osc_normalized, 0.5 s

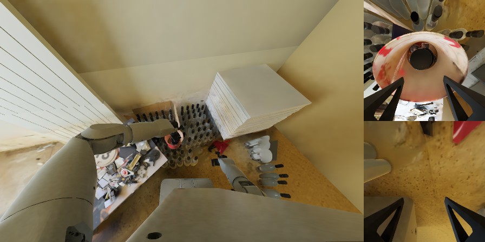R 323 -319 -153, 0 1 -100, 0 -100 -1, 89. L 512 121 129, -1 1 -100, -82 -58 0, 83. Base. Camera 162 62 1002, 51 -1 -86, -1 -100 1

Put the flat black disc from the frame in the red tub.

[0.000, 0.000, 0.000, 0.000, 0.000, 0.000, -0.99, 0.089, 0.005, 0.478, -0.034, -0.044, 0.013, -0.86, 0.000, 0.000, 0.000]
